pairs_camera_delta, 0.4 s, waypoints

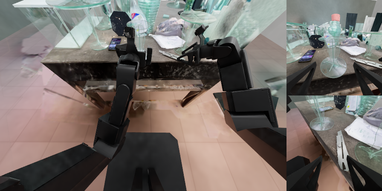R 211 -218 440, -69 -16 71, 58 -71 40, 65. L -28 -222 368, 15 -85 50, 99 14 -7, 99. Base. Camera 312, 1 -51 -86

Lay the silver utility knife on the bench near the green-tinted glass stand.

R: position x=+3 y=-4 z=+11 rotation rx=-0.7 ry=-1.9 rz=-4.0 | L: rotation rx=-0.1 ry=+0.0 rz=+0.0 | base forward=+0 left=+0 turn_left=+0.0
